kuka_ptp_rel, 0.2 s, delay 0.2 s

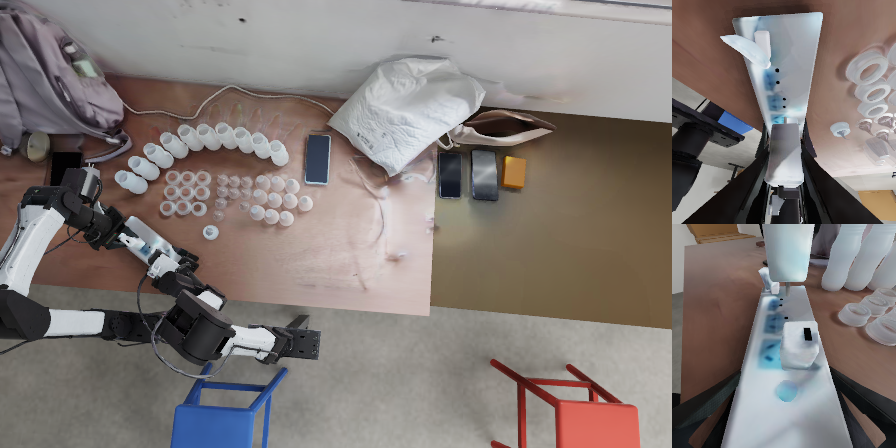R joints 63 112 28 57 3 3, 197 137 23, 45 76 -46, 86 -52 -1, 81. L joints 4 96 72 -80 16 -51, 241 200 119, -20 -29 -93, 83 -55 -1, 27. Camera 170 -366 1115, 16 2 -99, 10 -100 0

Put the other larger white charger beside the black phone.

R: GRIP(59.0)
L: PTP_REL {A1 6.31, A2 -2.28, A3 -3.04, A4 9.56, A5 -3.89, A6 10.34}
L: GRIP(0.0)
